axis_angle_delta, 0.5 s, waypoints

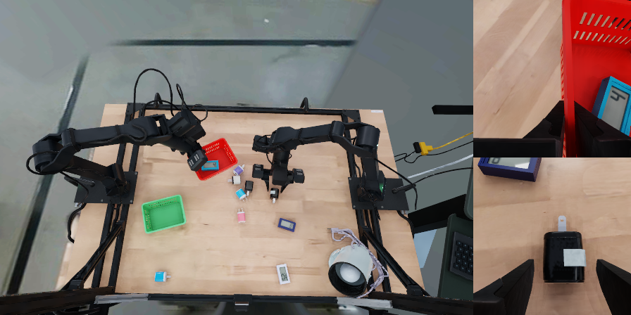R 11 -117 34, -60 5 -80, 10 99 -2, 45. L 104 152 156, 10 -57 -82, -85 -48 23, 3. Camera -294 53 1046, 39 -2 -92, 2 -100 3

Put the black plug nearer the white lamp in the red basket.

right position: -0.7 -0.1 -1.1; rotation: -0.50 0.41 -0.77 0.8; gripper: 4.5
left position: -0.1 0.0 0.0; rotation: -0.53 0.82 0.22 0.3; gripper: 0.0
